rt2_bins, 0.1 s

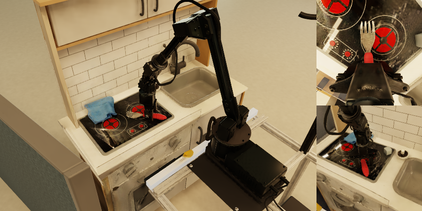R 285 50 21, 1 1 -100, 65 -76 0, 39. Camera -286 446 660, 60 -45 -66, -60 -80 0

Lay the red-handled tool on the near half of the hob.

0 123 127 140 127 127 128 38
